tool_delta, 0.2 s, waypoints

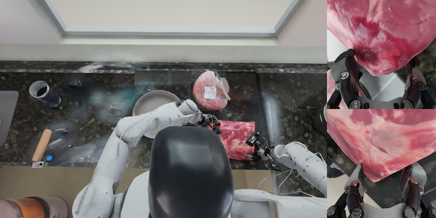R 462 1137 179, -40 89 21, 68 13 72, 72. L 258 1128 310, 65 75 -13, -68 50 -53, 87. Camera 1164, -1 94 35, 100 1 0

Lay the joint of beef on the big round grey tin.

R526490505503508499497 L528490506503507501495
